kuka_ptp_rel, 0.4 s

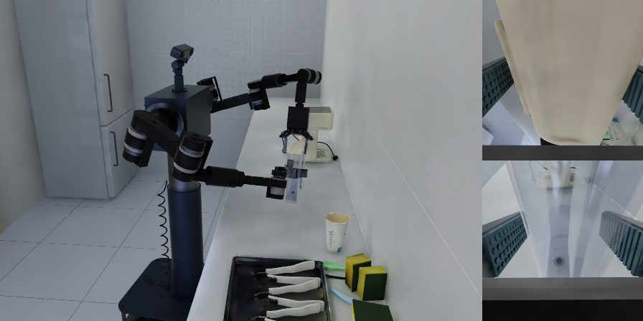R joints -21 63 -66 155 45 -94, 547 67 141, 4 94 -34, 100 -4 0, 66. L joints -16 75 -50 67 -95 53, 543 119 212, -2 -26 -96, 100 -4 -1, 82. Torso joints 188. Base. Camera 759 -1738 852, -23 91 -34, 97 24 0

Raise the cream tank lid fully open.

R: PTP_REL {A1 -0.01, A2 0.01, A3 -0.02, A4 0.00, A5 0.05, A6 -0.25}
R: GRIP(25.9)
L: PTP_REL {A1 -1.78, A2 -0.42, A3 -0.61, A4 -0.96, A5 -0.91, A6 -0.72}
L: GRIP(84.3)
